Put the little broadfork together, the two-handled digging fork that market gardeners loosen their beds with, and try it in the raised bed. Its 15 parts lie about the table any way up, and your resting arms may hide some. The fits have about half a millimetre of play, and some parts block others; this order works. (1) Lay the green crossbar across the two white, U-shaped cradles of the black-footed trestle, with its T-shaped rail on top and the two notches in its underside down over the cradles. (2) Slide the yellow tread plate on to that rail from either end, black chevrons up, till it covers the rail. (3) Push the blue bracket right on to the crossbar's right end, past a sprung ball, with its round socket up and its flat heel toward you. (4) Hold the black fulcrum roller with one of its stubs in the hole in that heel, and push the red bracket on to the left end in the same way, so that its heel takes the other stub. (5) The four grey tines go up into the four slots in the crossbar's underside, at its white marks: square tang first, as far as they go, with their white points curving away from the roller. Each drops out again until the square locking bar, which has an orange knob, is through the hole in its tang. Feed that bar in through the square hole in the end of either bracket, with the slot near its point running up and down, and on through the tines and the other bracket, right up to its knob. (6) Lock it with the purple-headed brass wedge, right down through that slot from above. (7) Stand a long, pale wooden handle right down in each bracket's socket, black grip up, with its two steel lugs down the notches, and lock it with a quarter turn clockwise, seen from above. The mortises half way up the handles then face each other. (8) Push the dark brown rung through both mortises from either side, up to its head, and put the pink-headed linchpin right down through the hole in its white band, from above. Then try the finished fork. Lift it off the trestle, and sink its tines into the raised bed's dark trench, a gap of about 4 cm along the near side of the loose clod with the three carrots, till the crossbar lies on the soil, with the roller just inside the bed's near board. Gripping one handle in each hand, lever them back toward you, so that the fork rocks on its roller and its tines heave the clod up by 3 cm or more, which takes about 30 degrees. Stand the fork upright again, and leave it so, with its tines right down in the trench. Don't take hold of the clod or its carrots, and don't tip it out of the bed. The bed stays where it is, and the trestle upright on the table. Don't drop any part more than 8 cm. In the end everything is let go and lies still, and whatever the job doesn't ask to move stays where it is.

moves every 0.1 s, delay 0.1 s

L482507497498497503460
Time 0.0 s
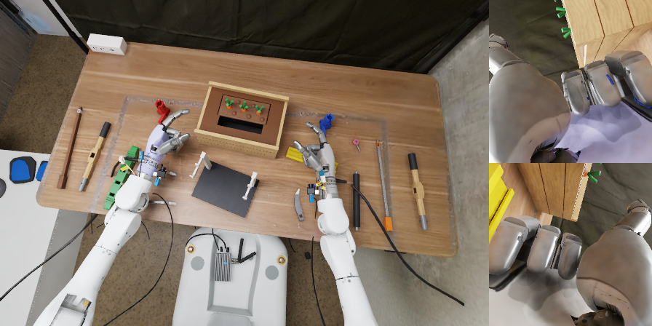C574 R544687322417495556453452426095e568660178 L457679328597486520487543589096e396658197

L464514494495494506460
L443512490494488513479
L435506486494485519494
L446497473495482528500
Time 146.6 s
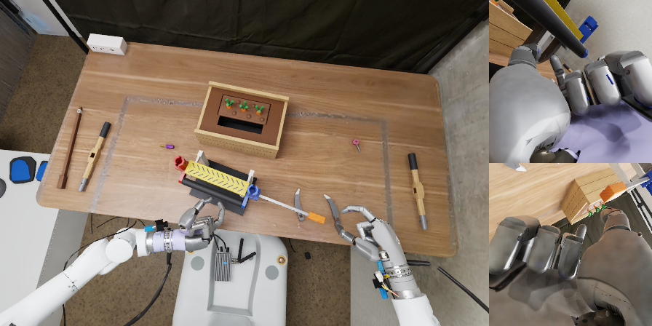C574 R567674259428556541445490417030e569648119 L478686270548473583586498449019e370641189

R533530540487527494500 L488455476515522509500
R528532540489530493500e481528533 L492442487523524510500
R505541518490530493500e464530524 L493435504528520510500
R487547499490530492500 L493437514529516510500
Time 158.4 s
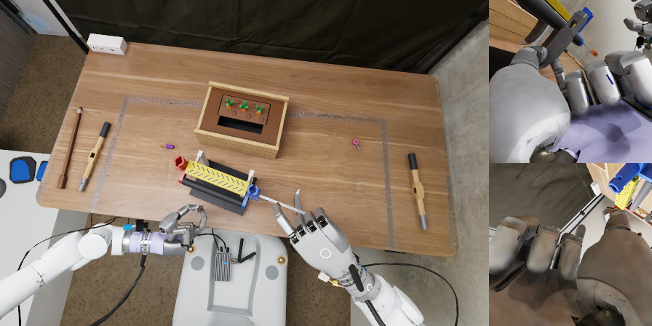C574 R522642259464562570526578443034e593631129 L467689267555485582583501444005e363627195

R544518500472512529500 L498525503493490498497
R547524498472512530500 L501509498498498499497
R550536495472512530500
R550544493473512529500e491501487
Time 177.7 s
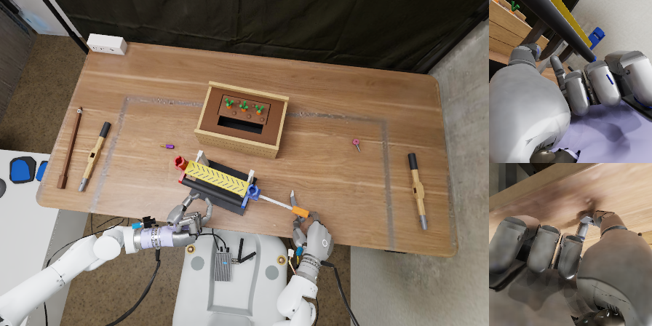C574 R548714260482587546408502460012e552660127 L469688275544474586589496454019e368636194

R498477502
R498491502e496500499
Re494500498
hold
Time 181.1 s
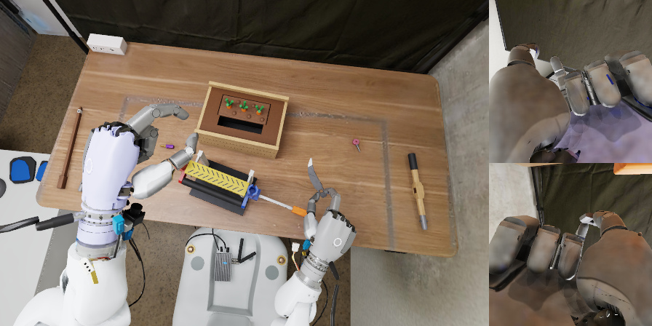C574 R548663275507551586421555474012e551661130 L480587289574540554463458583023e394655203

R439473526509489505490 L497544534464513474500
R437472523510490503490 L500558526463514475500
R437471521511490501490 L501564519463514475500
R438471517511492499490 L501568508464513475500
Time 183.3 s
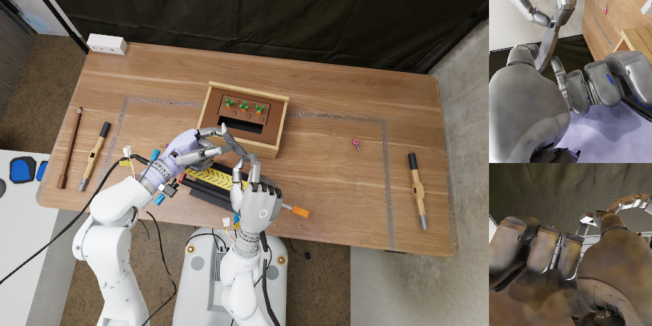C574 R501639291489522597428565477012e535669154 L492634298599493489513565575023e428666192

L506500501499500500492
L504499500500500500482
L502499500500500500485
hold
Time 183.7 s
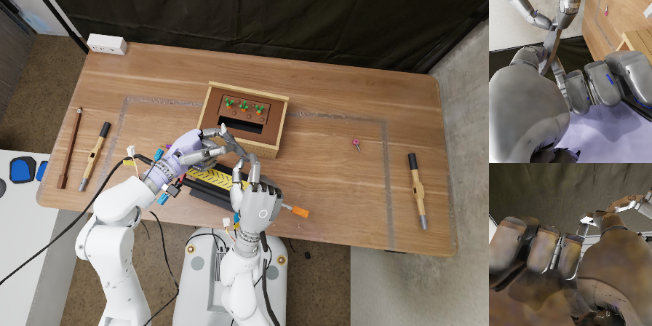C574 R501639291489522597428565477012e535669154 L494634298599492489513565574005e429666193

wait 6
R500500500500500500518
R500500500500500500518
R500500500500500500512
hold
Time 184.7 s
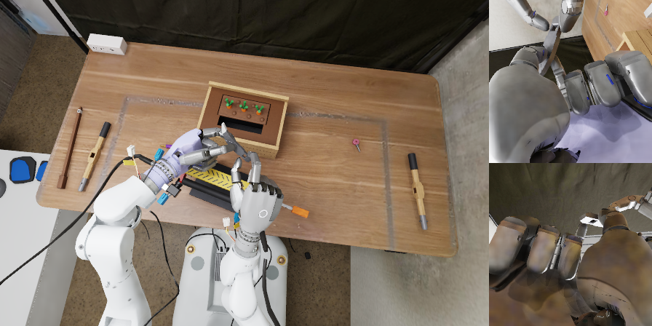C574 R501639291489522597428565477024e535669153 L494634298599492489513566574005e429666193

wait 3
R504495490
R508490481
R511488476
R511489476
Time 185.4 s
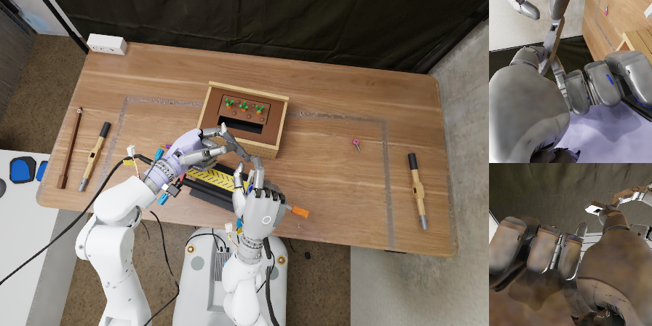C574 R503636286489522597428566477025e537668150 L494634298599492489513565574005e429666193

R507494485 L486505512502498504497
R502499494 L472509525503495508497
L458517537502493513497
L454520540502493515497
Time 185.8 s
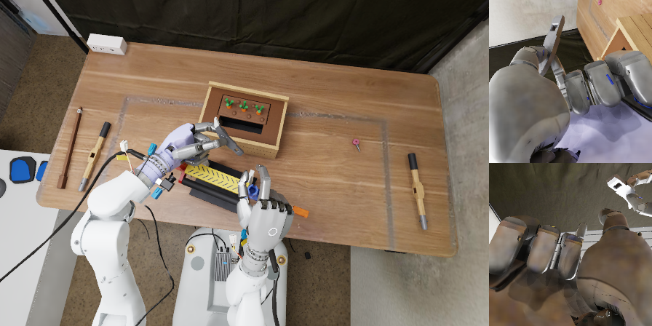C574 R505634281489522597428566477025e539668145 L487637304600500493505564576005e425665196

L454527539501494517497
L457533536500495518497
L459540530498497521497
L462544526497498523497
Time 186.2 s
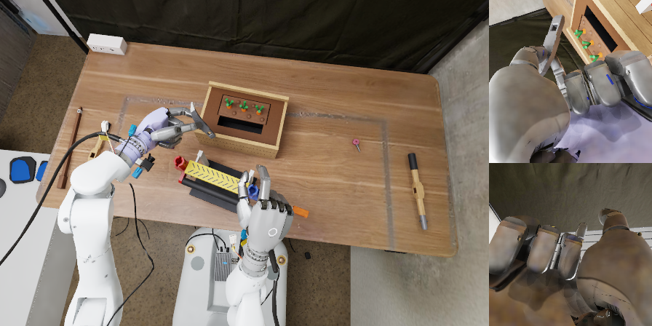C574 R505634281489522597428565477025e539668145 L470648319597524501484562577005e412660204

L460546521497498525497
L460546517497498526497
L456544513497498528497
L453542510497499529497
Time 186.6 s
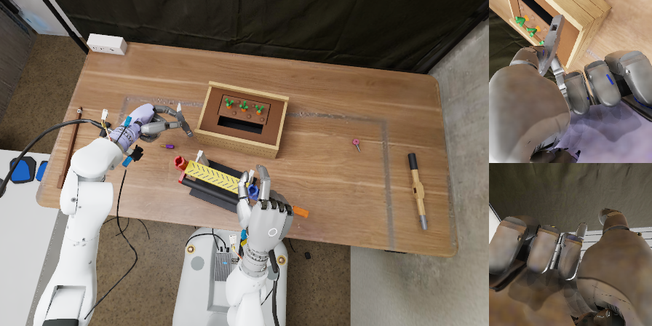C574 R505634281489522597428565477025e539668145 L453666327582557503460554574005e399653210

L449538507497499530497
L447535504496499531497
L444531501496499532497
L442528499496499533497
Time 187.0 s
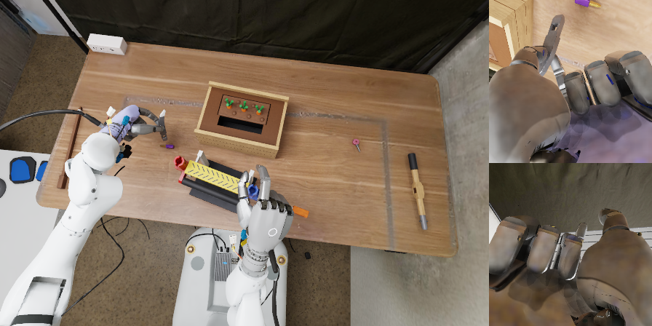C574 R505634281489522597428565477025e539668145 L433681330551586501439535571005e389644215

L442525495494500535497
L442524492492501536497
L443522489491503536497
L444524485489504537497
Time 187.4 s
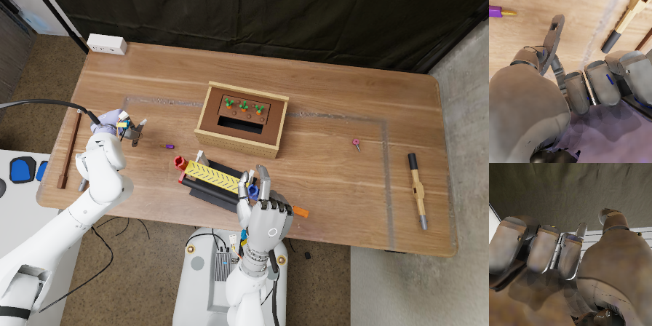C574 R505634281489522597428565477025e539668145 L409691328505600493429508570005e384634221

L452527480487505535497
L460529477485506532497e511501509
L472528478486506525497e512508504
L482528479487504519497
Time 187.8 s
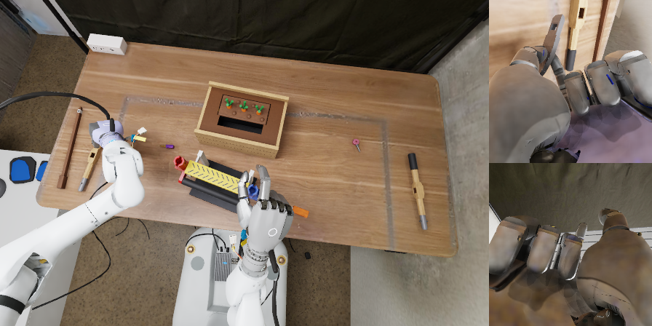C574 R505634281489522597428565477025e539668145 L392701320459588478435489576005e386630226

L490517488493502510497
L496504497498501503497
L497498501
L498499501
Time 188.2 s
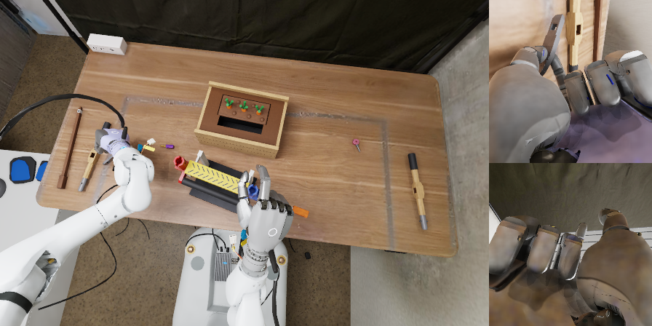C574 R505634281489522597428565477025e539668145 L389707316447580472439488579005e388632227

hold
hold
L499505501
L498510501
L499508498
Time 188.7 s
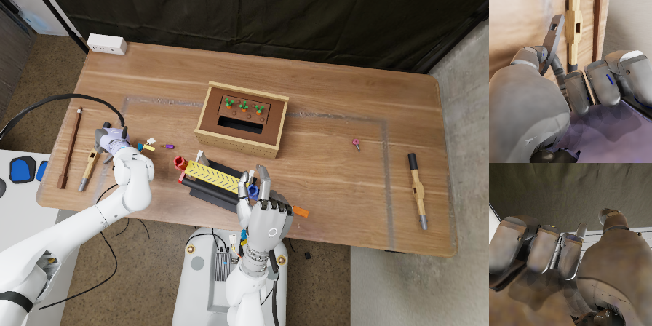C574 R505634281489522597428565477025e539668145 L388708316447580472440487579005e389632227

L498508498499500499497
L499508500
L498509499
L499509498500501500497
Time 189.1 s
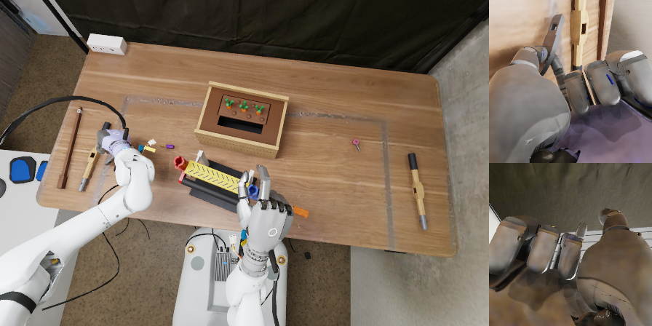C574 R505634281489522597428565477025e539668145 L388711316448580472440488579005e390633226

L498509499
L498509498
L498507499
L499504499
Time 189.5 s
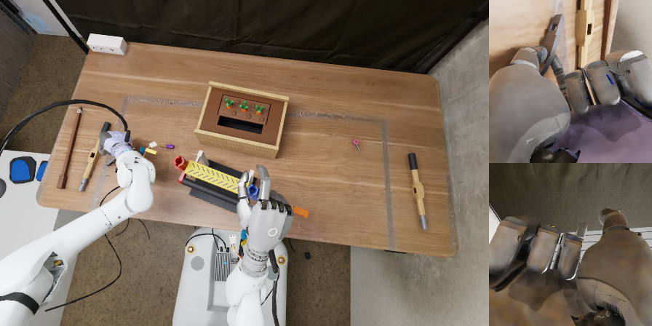C574 R505634281489522597428565477025e539668145 L388714316447580473441488580005e390635225

L499502499
hold
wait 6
L500500499499500499518
L500500499499500499518
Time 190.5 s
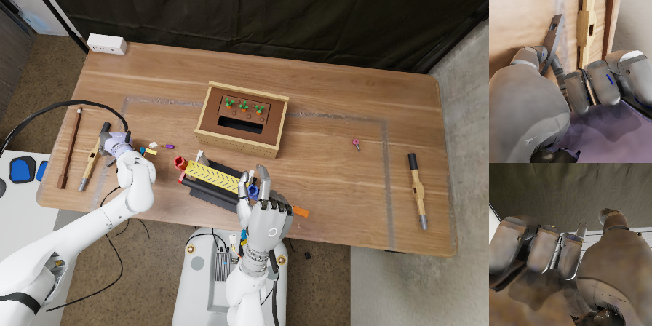C574 R505634281489522597428565477025e539668145 L388715316447581472440488579006e391635225

L500500500500500500511
hold
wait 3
L502492501
L504484501
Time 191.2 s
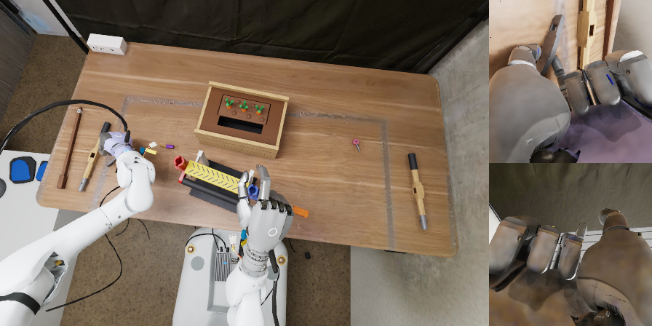C574 R505634281489522597428565477025e539668145 L388714316448580472440489579018e390635225

L506478503
L507476504
L508475504
L507475504
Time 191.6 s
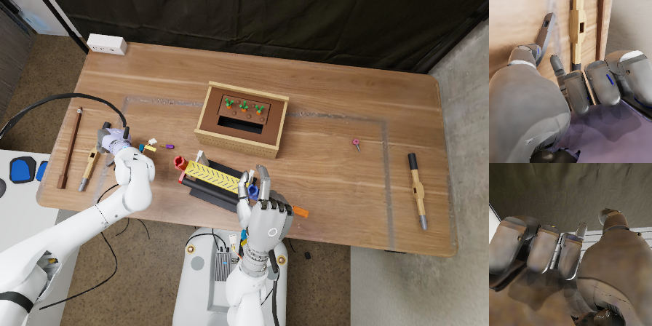C574 R505634281489522597428565477025e539668145 L390707316448580472440489579018e389632227

L504484503
L502494502
hold
hold
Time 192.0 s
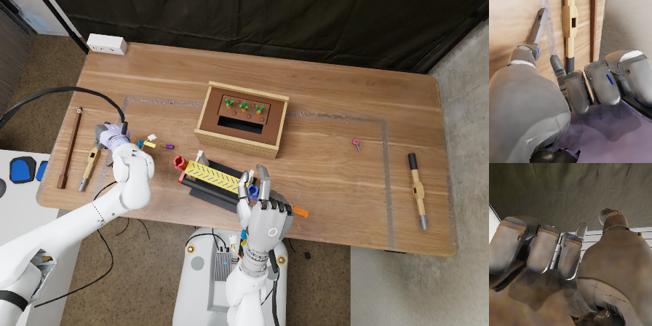C574 R505634281489522597428565477025e539668145 L392702317448581472440488579018e387629227

L511503503502500485506
L522506506505500471506
L526491511516501470500
L529479514524502473500
L503495498518498485500
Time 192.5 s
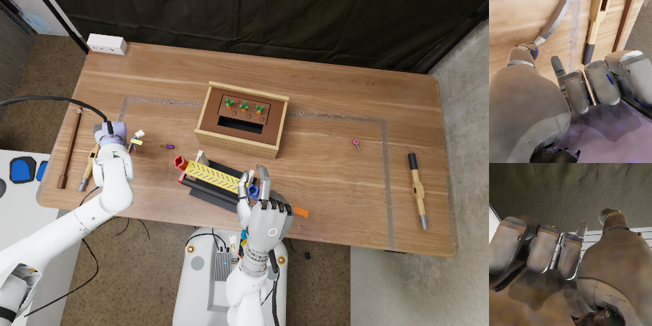C574 R505634281489522597428565477025e539668145 L401700322478597488440497580023e380631220

L473515484510493495500
L465521482503494500500
L471514486500496502500
L483504495500497502500e499506490
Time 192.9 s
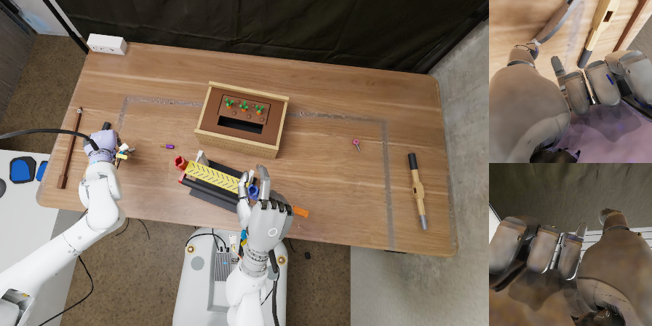C574 R505634281489522597428565477025e539668145 L394704318486599500435491576023e375636208

L493501498e502507494
hold
hold
hold
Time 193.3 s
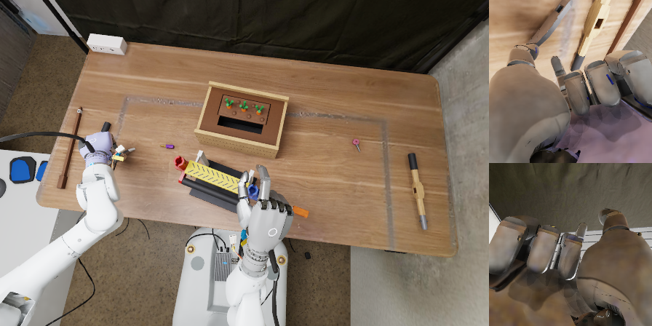C574 R505634281489522597428565477025e539668145 L391704317485599500434490574023e375638206

hold
L499511501
L498521501
L497529499
L497529499
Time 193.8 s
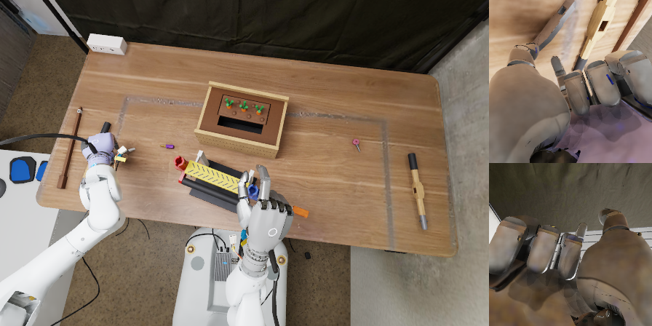C574 R505634281489522597428565477025e539668145 L391709318485599501434489575023e377640206

L498519499500500499492
L499510499500500499492
L498503500500499500481
L500501500500499500484e503504498
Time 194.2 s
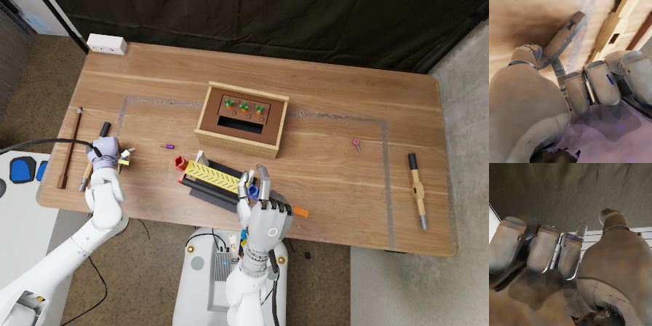C574 R505634281489522597428565477025e539668145 L390716318486599501434490574011e379643204

Le502504498
hold
hold
L499494500
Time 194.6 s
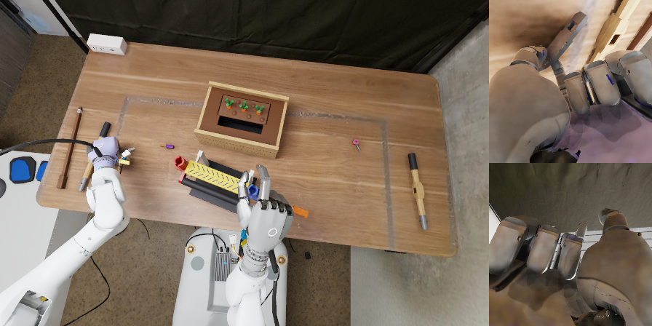C574 R505634281489522597428565477025e539668145 L390716318486599500434490574006e379643204

L499488500
L500475501
L500465503
L500475504
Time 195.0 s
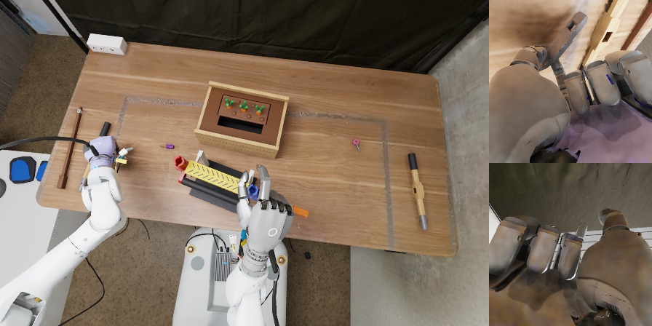C574 R505634281489522597428565477025e539668145 L390710317486599499433491574006e378641204

L500489503
hold
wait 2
R518497499499495503510 L485494493504502509497
R536493498498491506510 L469488485508504518497
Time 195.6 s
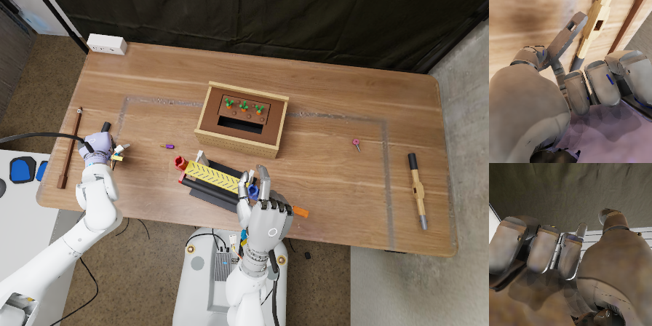C574 R505634281486522596428564475027e542667144 L389705318483599502434487574006e375639204

R550492498495484508505 L472481486512509526497
R550495498492477510500 L484477491515515530497
R550509495489477508500 L503475496516520530497e493504477
R547523493486478507500 L512478497514521530497e496506479
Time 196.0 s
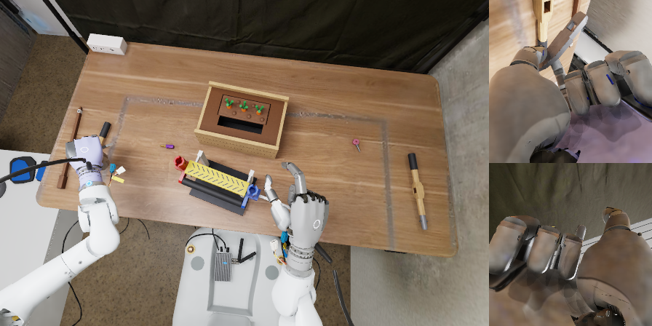C574 R521636280456529585430548447034e564659137 L380693316451583528458450576006e370637197

R547537487483482506500 L522483497513522529497
R552543482483486505500 L528486496513523528497
R547546475482489504500 L537492491511525528497
R544548471482491502500e511475478 L542497487510526528497
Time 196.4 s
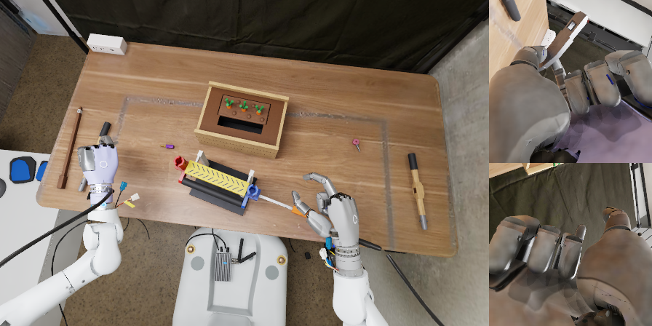C574 R536650274431539561444524421034e581645128 L391684315439549562509427567006e369638191

R532546468483492501500e506480481 L547505481509527527497e498502488
R526545470484494501500 L550510476508528527497e498502489
R515537474486495500500 L550516470506527525497
R509530479489496500500 L550518468506527524497
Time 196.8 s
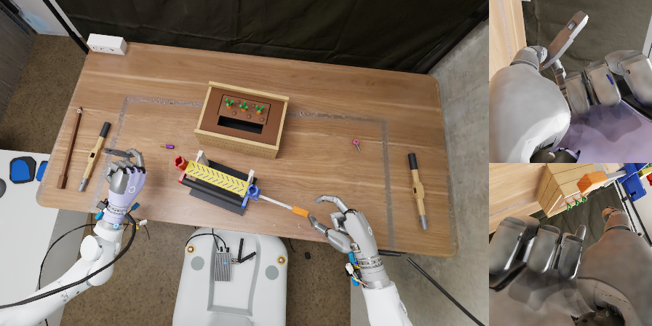C574 R547668262423549541453502412034e585636122 L413684307457517589560432542006e368638188

R504515489494498500500 L549522464505528523497
R503505497 L547523463504528522497
L544521462505527521497
L544519461506528520497
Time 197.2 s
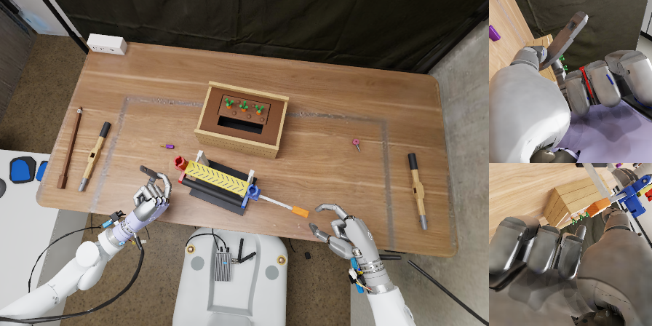C574 R548674258422552536456495410034e587633121 L434692291494501600589455506006e367636188

L542516461507528520497
L540512464508527520497
L535505473509524517497
L531498480510521514497
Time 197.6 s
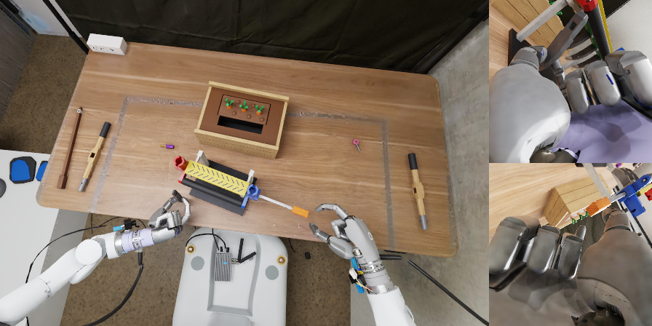C574 R549674258422552536456495410034e587633121 L451699275534495594592483465005e366633191

L516496492507511508497e499498502
L505495501503502502497e500501498
hold
hold
